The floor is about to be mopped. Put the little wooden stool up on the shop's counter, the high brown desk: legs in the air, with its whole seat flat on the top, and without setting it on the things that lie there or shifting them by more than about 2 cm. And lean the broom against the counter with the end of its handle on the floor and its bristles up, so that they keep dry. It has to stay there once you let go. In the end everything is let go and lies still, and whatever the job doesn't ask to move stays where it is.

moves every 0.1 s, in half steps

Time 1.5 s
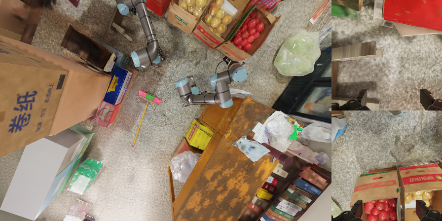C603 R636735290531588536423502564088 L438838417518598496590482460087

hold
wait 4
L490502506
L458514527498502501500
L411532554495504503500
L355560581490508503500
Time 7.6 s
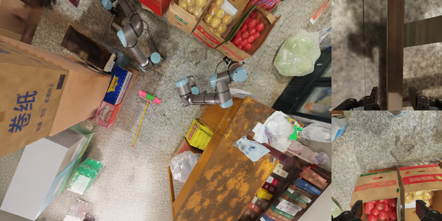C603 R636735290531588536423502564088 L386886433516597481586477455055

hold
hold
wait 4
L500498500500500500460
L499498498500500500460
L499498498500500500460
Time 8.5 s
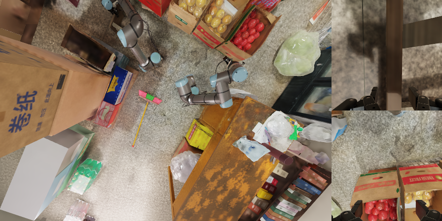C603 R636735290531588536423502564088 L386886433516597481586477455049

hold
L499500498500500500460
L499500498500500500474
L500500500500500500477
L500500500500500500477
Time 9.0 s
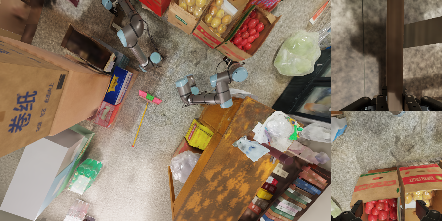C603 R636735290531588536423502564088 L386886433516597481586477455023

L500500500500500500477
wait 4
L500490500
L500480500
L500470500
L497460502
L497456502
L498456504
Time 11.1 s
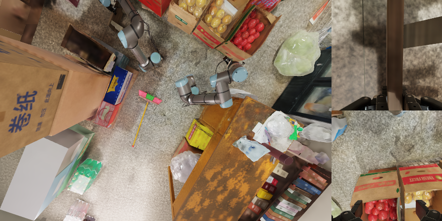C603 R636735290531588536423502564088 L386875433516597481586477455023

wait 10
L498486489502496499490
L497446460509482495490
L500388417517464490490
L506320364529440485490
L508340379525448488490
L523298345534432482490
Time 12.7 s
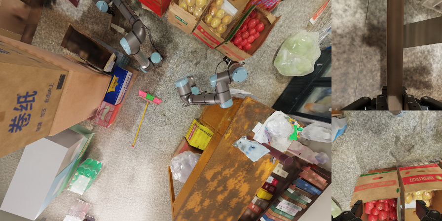C603 R636735290531588536423502564088 L386859420523597494592476469023

L545264316541422478490
L542306347534434482490
L568276323542424480490
L556336370531444486490
L581314350537436483490
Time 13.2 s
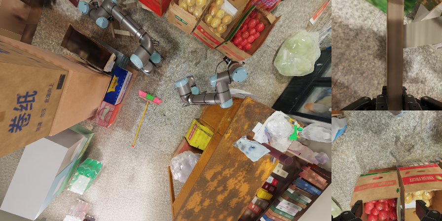C603 R636735290531588536423502564088 L393829397529593522595470498023

L604304341541432483490
L589342371533444485490
L602342373536444486490
L598362391533450485490
L585388413528458488490
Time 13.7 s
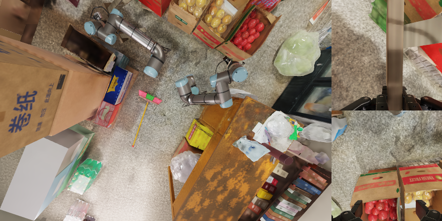C603 R636735290531588536423502564088 L407804377526585546590461520023

L564420439521470492490
L541452464513482495490
L522474482508490498490
L511486491503496498490
L505492497
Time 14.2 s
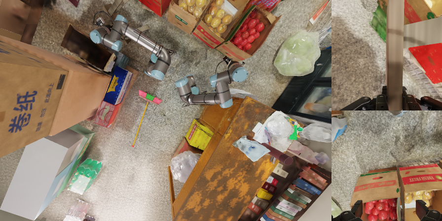C603 R636735290531588536423502564088 L413797371524581554586457526023

L503496498
L502496499
hold
hold
hold
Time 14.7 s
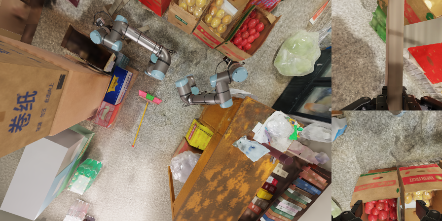C603 R636735290531588536423502564088 L414796371524580555586457526023

hold
L501496509503498501490
L507482528511494496490
L520458558523486491490
L539428586537480483490
L562396610549478473490
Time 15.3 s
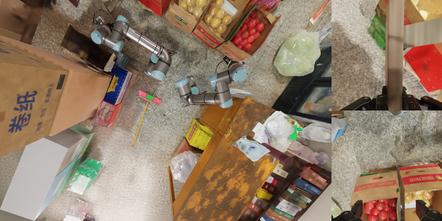C603 R636735290531588536423502564088 L415791376523575562583452527023

L589364619560480465490
L617340617566486454490
L642324600567494449490
L662320574564504444490
L671326546559514442490
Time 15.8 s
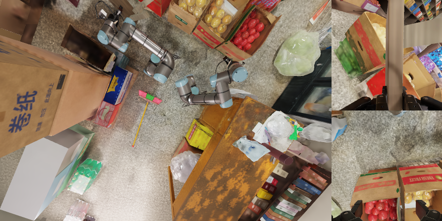C603 R636735290531588536423502564088 L430771392529548583570430515023

L669346519550520447490
L651372500540524453490
L617408489528522465490
L579442488518516475490
L546470491511510487490
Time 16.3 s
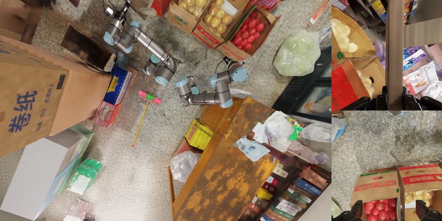C603 R636735290531588536423502564088 L452750394546519587552415492023

L523486496505506492490
L511496498
L504500500
hold
hold
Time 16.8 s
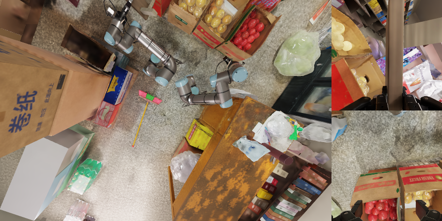C603 R636735290531588536423502564088 L455748393548516586549413488023

hold
hold
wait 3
L510498501501502497490
L535490500502510492490
L575478498505524481490
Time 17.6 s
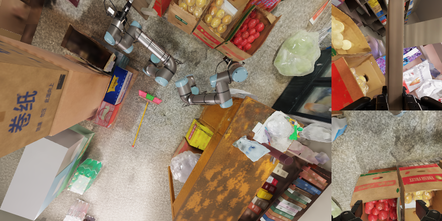C603 R636735290531588536423502564088 L455749393549515586548413488023

L623462488510542469490
L667448472510562454490
L701434447510580443490
L722426411505596434490
L724420373500612428490
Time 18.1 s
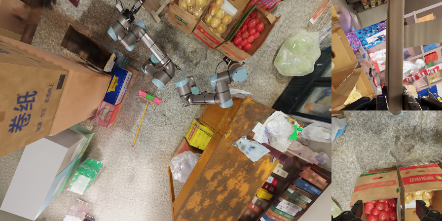C603 R636735290531588536423502564088 L481740389576496565518406472023

L670438386498590445490
L653440354493600444490
L628442327488610444490
L607444295482626441490
L575446273477638441490
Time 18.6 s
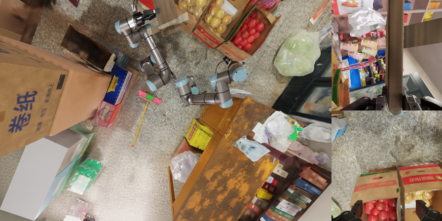C603 R636735290531588536423502564088 L505731366594469516473406479023

L534456266476642447490
L495466278474640455490
L462478302476630463490
L444488333478616471490
L437494370483596480490
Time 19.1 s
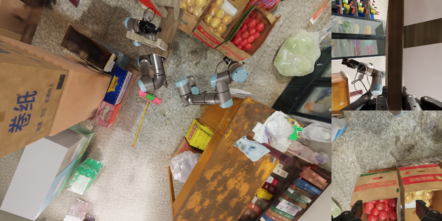C603 R636735290531588536423502564088 L506726334575447460450415519023

L446498409489572485490
L460500444492546491490
L477502469495528496490
L487502487496514498490
L494502494499506498490
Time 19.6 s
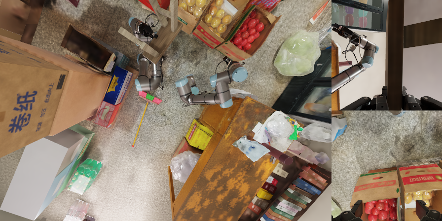C603 R636735290531588536423502564088 L500726325560442446453419534023

hold
hold
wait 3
R498498504500496500500
R493496511500486496500
R483490526499472491500
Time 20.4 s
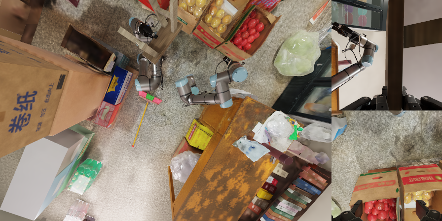C603 R636735291531588536422502562088 L500726325560441445452419535023

R471484545499452487500
R455476566499432479500
R438470583498412473500
R413462597500394465500
R389458607502380460500
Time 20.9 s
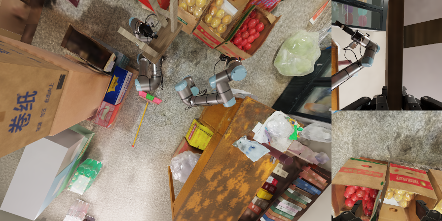C603 R630732299527585545407510536088 L500726325560441445452419535023

R362452613505366453500
R337448614509356448500
R309444610514348445500
R283442597519342442500
R258440582526338441500
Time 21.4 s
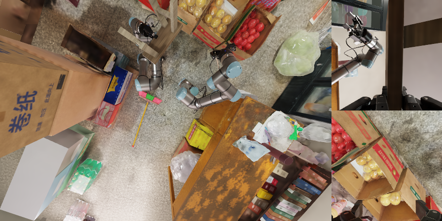C603 R604724317506578563416538461088 L500726325560442445452419535023

R307454555522376455500
R295454537526376454500
R283454518531376454500
R260450502537368453500
R243448482543364451500
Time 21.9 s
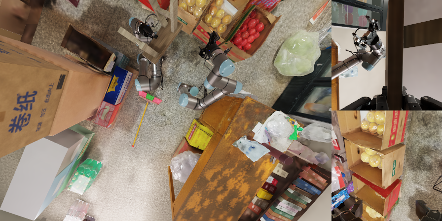C603 R571716323478570568470561427088 L500726325560442445452419535023

R300460479534394464500
R301460462538398466500
R307462449537402469500
R306462435541402471500
R313464427540406474500
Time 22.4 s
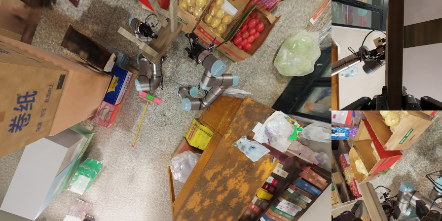C603 R540710317454563562522576439088 L500726325560442445452419535023

R335468425538416478500
R364474431534432482500
R401480447525450488500
R438486465517468493500
R465492479510482497500
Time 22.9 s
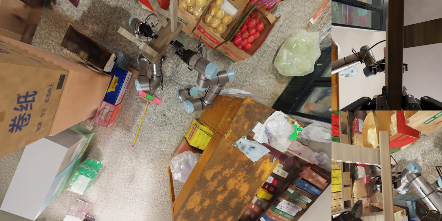C603 R522707308440559554546581463088 L500726325560442445452419535023

R482496490505490497500
R491498496
R495500499
hold
hold
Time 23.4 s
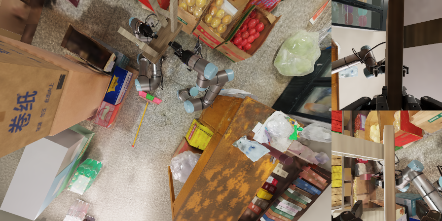C603 R520706307438559553548581465088 L500726325560442445452419535023

hold
hold
hold
R496508505501500502468
R490514511502500503468
R490514511502500503468
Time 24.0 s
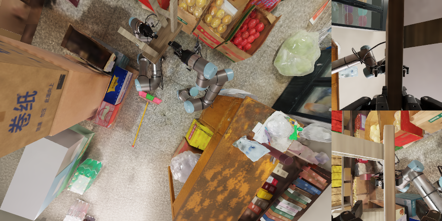C603 R519707308438558553548581466083 L500726325560442445452419535023

R485516511
R485518511502500503478
R485518511502500503492
R484518512
R485516511
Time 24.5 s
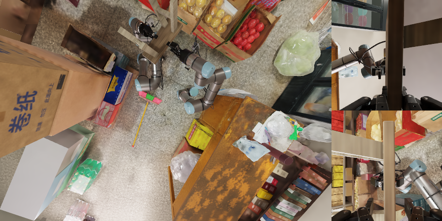C603 R517710310437557553546582467055 L500726325560442445452419535023

R485516511
R487514510
R487512510501500502500
R489512509
R489510509
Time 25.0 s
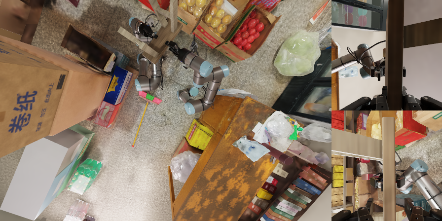C603 R515712312437556553546583467055 L500726325560442445452419535023

R491510508
R492508507
R491508505
R493506504
R493506504
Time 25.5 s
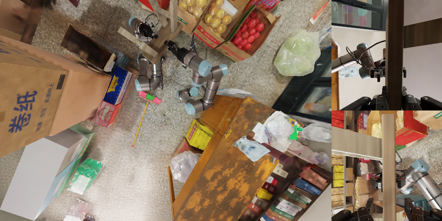C603 R514713312437556554546583467055 L500726325560442445452419535023

R494506506
R494506506
R494506506
R494506506
R494506506
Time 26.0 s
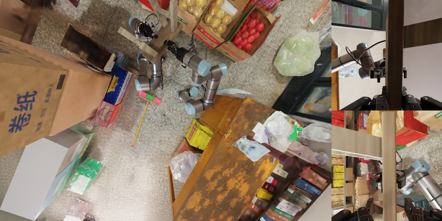C603 R513714313437556554546583467055 L500726325560442445452419535023

R494506506
R496506505
R496506505
R496506505
R494506506
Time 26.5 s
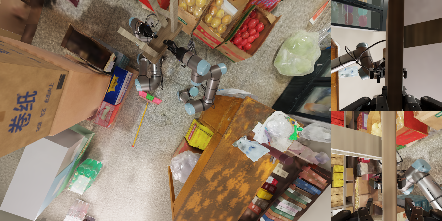C603 R512715314437556554546583467055 L500726325560442445452419535023

R496504505
R498504504
R499502503
hold
hold
R498502501499502503460
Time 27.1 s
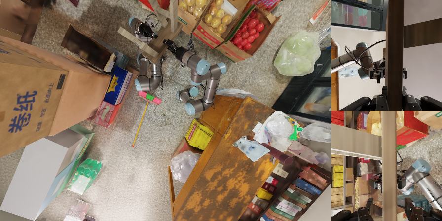C603 R512715314437556554546583467055 L500726325560442445452419535023

R498502501499502503460
R500500500499500503460
hold
R501498497500500500460
R502498499500500500469
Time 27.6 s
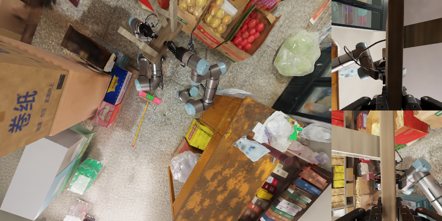C603 R512715314436556553544583467024 L500726325560441445452419535024

R502498499502500499476
R502498499502500499476
R502500499502500499476
R500498500
R500498500
R499498498
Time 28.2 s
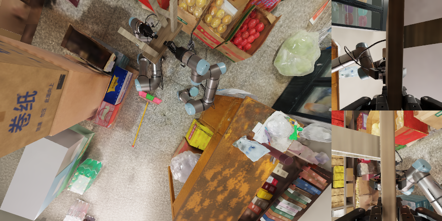C603 R512715314437556554545583467024 L500726325560442445453419534023

hold
hold
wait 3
L500498500500502500537
L500498500500502500537
L500498500500500500536
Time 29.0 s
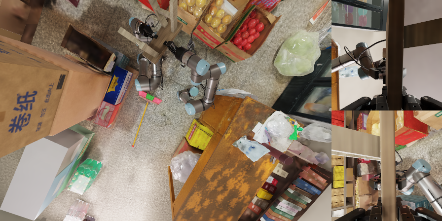C603 R512715314437556554545583467024 L500726325560442445453419535027

L500498500500500500537
L500500500500500500530
L500500500500500500513
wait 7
L492506507
L488512512
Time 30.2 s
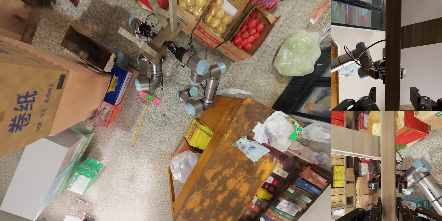C603 R512715314436555554545583467024 L500726325560442445453419535060

L487512513
L483516515
L484518516
L483518515
L484518516
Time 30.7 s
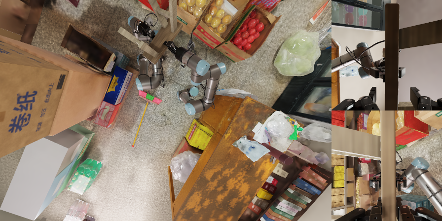C603 R512715314436555554545583467024 L498728327560442445453419535060

L483518515
L485516514
L487514513
L488514512
L488512512
